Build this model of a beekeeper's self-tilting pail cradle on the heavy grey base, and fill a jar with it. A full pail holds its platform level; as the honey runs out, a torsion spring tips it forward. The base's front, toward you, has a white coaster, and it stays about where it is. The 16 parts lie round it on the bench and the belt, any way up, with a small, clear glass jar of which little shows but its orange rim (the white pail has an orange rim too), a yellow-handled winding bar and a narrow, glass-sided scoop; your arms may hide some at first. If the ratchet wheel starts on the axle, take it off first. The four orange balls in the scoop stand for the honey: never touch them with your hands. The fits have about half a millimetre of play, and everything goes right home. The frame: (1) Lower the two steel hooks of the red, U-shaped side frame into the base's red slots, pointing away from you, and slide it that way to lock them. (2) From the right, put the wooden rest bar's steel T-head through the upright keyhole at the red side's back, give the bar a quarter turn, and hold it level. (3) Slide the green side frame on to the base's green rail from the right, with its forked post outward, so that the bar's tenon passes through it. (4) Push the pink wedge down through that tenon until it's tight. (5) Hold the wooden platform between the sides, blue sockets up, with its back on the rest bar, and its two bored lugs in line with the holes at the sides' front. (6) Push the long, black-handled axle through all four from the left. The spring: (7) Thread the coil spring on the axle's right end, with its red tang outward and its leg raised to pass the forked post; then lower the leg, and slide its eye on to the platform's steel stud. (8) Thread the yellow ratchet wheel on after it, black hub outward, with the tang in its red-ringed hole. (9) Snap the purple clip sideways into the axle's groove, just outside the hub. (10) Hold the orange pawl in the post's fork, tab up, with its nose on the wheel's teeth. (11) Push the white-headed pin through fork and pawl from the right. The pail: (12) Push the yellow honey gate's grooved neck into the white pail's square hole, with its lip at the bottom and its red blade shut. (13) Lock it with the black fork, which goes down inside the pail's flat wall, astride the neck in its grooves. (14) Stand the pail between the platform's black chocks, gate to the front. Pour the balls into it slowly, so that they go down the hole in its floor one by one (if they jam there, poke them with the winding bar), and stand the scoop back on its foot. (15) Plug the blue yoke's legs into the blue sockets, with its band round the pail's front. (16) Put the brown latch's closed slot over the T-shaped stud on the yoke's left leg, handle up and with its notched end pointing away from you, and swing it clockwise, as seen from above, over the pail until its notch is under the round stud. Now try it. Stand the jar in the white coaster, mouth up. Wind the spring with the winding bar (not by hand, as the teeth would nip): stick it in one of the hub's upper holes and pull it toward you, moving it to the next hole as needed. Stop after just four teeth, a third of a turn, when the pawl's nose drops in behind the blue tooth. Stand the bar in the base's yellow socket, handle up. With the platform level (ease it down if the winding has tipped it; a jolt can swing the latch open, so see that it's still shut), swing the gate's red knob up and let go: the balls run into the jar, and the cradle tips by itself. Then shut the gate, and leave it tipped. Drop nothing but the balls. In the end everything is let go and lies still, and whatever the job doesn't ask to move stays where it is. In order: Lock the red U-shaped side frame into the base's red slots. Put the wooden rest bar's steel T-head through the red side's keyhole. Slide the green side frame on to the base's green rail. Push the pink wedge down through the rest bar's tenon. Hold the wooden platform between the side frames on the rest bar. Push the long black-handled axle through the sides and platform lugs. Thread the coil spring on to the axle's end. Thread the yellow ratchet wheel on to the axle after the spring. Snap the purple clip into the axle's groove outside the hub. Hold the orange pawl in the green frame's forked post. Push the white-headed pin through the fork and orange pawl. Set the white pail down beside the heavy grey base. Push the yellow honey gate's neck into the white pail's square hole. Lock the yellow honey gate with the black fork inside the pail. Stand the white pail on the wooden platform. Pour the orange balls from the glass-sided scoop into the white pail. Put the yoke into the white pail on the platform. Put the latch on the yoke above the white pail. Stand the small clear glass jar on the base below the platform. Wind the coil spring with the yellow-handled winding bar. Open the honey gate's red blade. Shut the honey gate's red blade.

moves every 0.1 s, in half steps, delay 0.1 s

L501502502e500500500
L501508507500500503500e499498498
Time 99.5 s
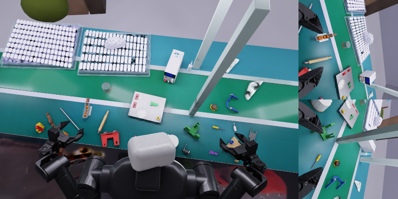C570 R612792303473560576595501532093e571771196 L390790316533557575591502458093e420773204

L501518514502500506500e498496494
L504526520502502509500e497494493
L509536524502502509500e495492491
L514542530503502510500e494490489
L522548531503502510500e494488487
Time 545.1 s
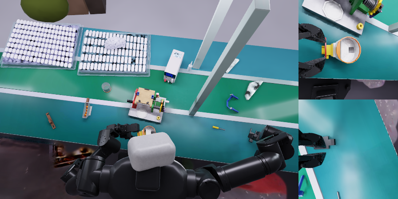C570 R674839305503598519411494546011e625711265 L478835308549587505508501400043e403776235

R530496502497494490500e498506507
R511498501e500502503
R504498502
hold
hold
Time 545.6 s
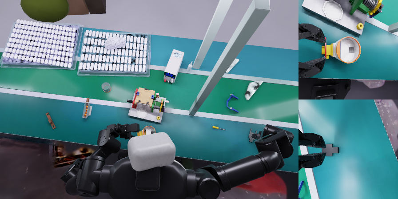C570 R679838305508598517410500543011e624712266 L478835308549587505508501400043e403776235

hold
R500500500500500500540
R500500500500500500540
R500500500500500500539
R500500500500500500521
R500500500500500500510
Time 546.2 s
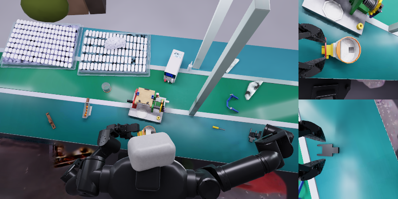C570 R679838305508598517409500542053e624712266 L478835308549587505508501400044e403776235

hold
hold
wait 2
R501512502
R503524503497500500500
R503530503
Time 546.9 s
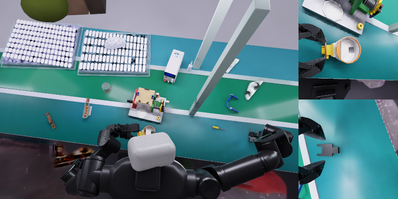C570 R679840306508598517410500543059e624714268 L478835308549587505508501400044e403776235

R503520500
R503522497
R504526502
R501530504
R503522500
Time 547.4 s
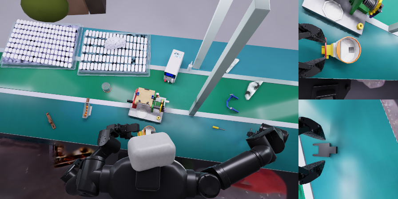C570 R679846307508598516410501543059e621720271 L478835308549587505508501400044e403776235

R503518500
R503514500
R502510499498500501460
R502504499498500501460
R503500500500500500460
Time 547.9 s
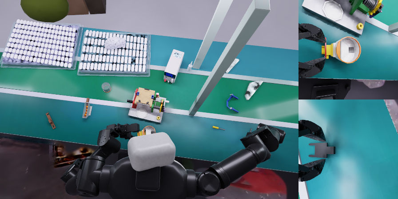C570 R680849307508598515409501542045e619726273 L478835308549587505508501400044e403776235

R500500500500500500460
R499500498500502500460
R499500498500502500460
R499490498
R500478497
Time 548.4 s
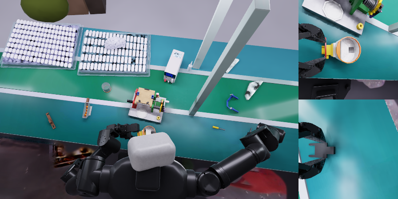C570 R680849307508598515410501543045e620725273 L478835308549587505508501400044e403776235

R500470497
R499468498
R499468498
R502468499
R500474497
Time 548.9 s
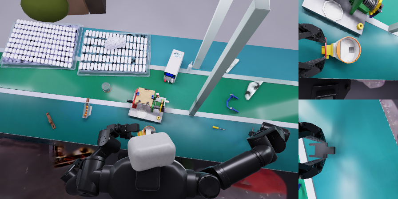C570 R680842307509598515410501543045e622718271 L478835308549587505508501400044e403776235

R499486498
R497496497
R499502496
R501502494
R501502494
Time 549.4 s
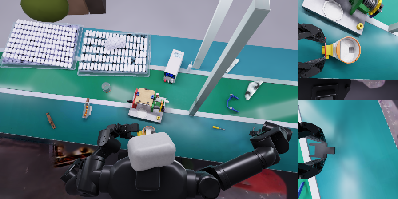C570 R680839307508598516410501543045e623715270 L478835308549587505508501400044e403776235

hold
hold
R499498496501500502490e503498495
R497494490508502507490e509492480
R492492481517506515490e517488461
R479492468526510523490e523486440
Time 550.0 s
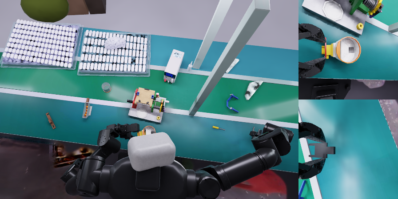C570 R679838306504598522410493544045e624714265 L478835308549587505508501400044e403776235

R457494463535512531490e525488423
R426498462543514540490e524498409
R391502470549514548490e519516400
R352504486555512556490e511536396
R312496506563512562490e500558402
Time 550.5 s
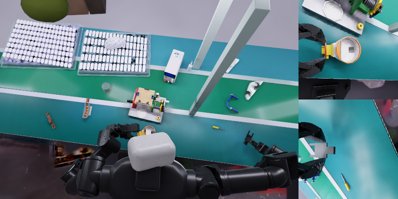C570 R657837300474576560427445539045e628717245 L478835308549587505508501400044e403776235

R282478527568510566490e491574412
R255456547574506569490e479592430
R248426560575504568490e469604453
R252398562575500568490e460606476
R272376556573498565490e456604497
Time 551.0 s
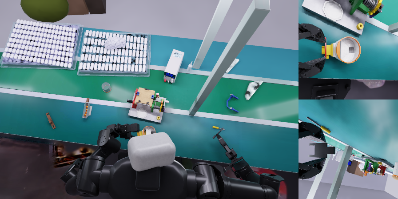C570 R599822311453502588475404488045e624737229 L478835308549587505508501400044e403776235

R299368544565498558490e453594512
R331370529557496552490e456580522
R368384514548496543490e460564527
R407410506535498531490e469546525
R444446501519498518490e483526517
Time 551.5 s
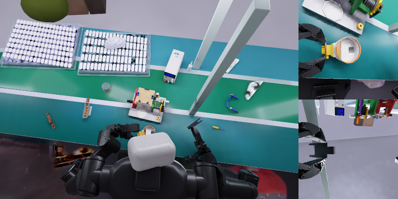C570 R562794317462447576511416447045e615755231 L478835308549587505508501400044e403776235

R477478500506498508490e493510508
R496494501
hold
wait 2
R493496508499502508490e490512500
R477490526497508528490e470534498
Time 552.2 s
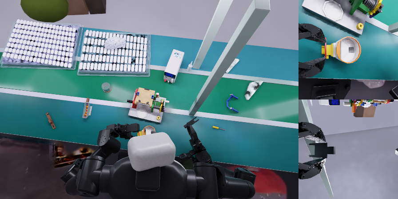C570 R558789317465441573517420443045e610760233 L478835308549587505508501400044e403776235

R459480551493514555490e439562495
R446468567490516577490e413580494
R447458574489518591490e391584493
R452454575491516597490e378578493
R464452567497514598490e373566495
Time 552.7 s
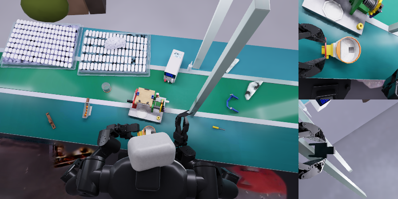C570 R547784332511441580554436445045e594773232 L478835308549587505508501400044e403776235

R478458556499514588490e382548497
R489468540500510570490e403532498
R495480522501506543490e441516497
R502492509500504516490e475506497
hold
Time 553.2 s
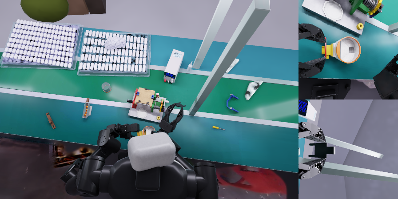C570 R542776342547459578577475441045e571783232 L478835308549587505508501400044e403776235

hold
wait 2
L503490507e499500511
L506458526503502500500e495500535
L509416546507504499500e488496564
L511380561512506498500e482488589
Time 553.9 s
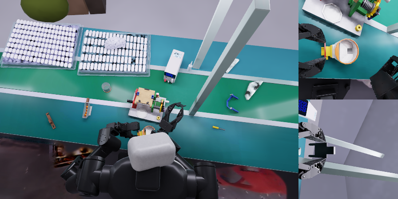C570 R543776343548460578576475440045e571783231 L479830311549587505508501400044e402775240

L512358557513508497500e477478606
L511350545513508497500e476466610
L509358527512508498500e478458603
L506376511509508498500e481456588
L504404502509506498500e484460567
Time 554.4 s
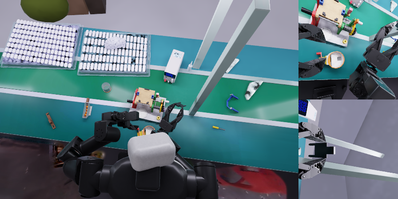C570 R543776343548460578576475440045e570783231 L480794320551585508502509400044e397769264

L502440499506504498500e489472540
L500474497e495488517
L500494500
hold
hold
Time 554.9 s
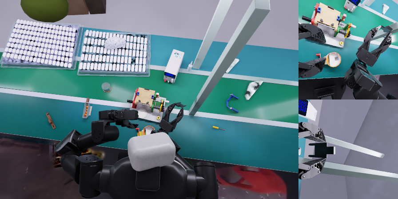C570 R543776343548460578576475440045e570783231 L481787319552585509500511401044e396764272

hold
L512496508503502500500e507500512
L543486527512506498500e527502537
L586472543520514496500e556502566
L625458553530522499500e581494591
L651444553538528503500e599478610
L663434543545532508500e607458614
